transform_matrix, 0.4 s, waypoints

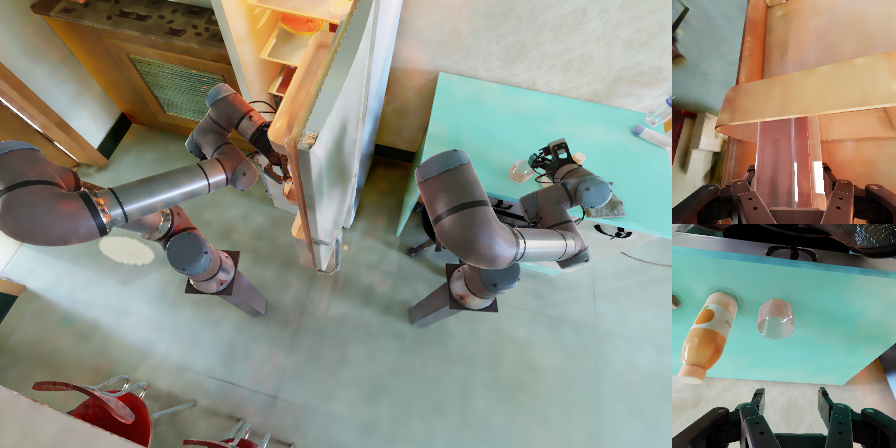R 396 -647 230, 79 -10 -60, 11 99 -2, 58. L 186 109 373, -52 -78 -35, 83 -56 0, 66. Camera -278 13 1130, 40 1 -92, 6 -100 1
right matrix: -0.603 0.114 0.790 0.396 0.052 0.993 -0.104 -0.647 -0.796 -0.022 -0.604 0.230; gripper: 0.058
left matrix: 0.191 0.830 -0.523 0.186 0.292 -0.557 -0.777 0.109 -0.937 -0.004 -0.349 0.373; gripper: 0.066

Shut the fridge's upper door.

right matrix: -0.652 -0.341 0.677 0.408 -0.245 0.940 0.237 -0.472 -0.717 -0.011 -0.697 0.258
left matrix: 0.178 0.853 -0.491 0.202 0.297 -0.522 -0.799 0.148 -0.938 -0.003 -0.347 0.420; gripper: 0.027
